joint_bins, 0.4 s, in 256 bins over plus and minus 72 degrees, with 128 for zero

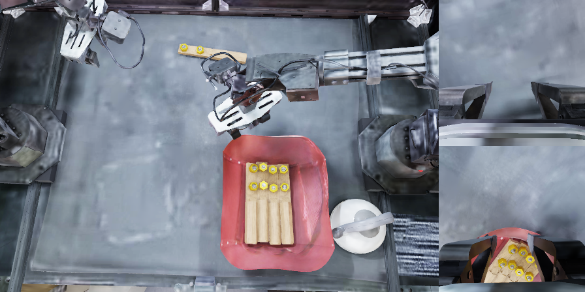R joints -5 8 10 3 68 52, 17 -70 129, -5 5 -100, 54 -84 -7, 37. L joints 47 -12 34 -6 65 61, 196 266 133, -2 -10 -99, -98 22 0, 48. Camera -246 -27 831, 30 1 -95, 3 -100 0

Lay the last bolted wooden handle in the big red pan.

105 147 100 127 142 69 162 128 128 128 128 128 128 197
